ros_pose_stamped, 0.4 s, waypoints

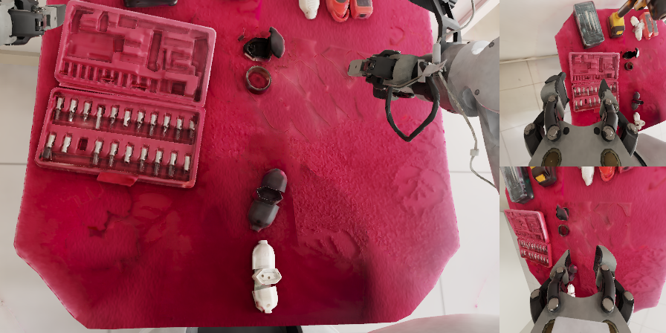R 446 -79 137, 44 31 -84, -2 -93 -36, 44. L 463 348 210, 61 -28 -74, -21 -96 20, 56. Camera 154 192 707, 25 -17 -95, -2 -99 17
right_pose: {position: {x: 0.4463, y: -0.0789, z: 0.1373}, orientation: {x: -0.958, y: 0.052, z: -0.222, w: 0.175}}
right_gripper: {position: 0.0436}
left_pose: {position: {x: 0.4625, y: 0.3478, z: 0.2103}, orientation: {x: 0.930, y: -0.064, z: 0.339, w: 0.129}}
left_gripper: {position: 0.0561}

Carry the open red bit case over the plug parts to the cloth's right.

right_pose: {position: {x: 0.4470, y: 0.0820, z: 0.1213}, orientation: {x: -0.954, y: 0.081, z: -0.199, w: 0.210}}
right_gripper: {position: 0.0439}
left_pose: {position: {x: 0.4684, y: 0.3565, z: 0.1134}, orientation: {x: 0.954, y: -0.015, z: 0.244, w: 0.174}}
left_gripper: {position: 0.0546}
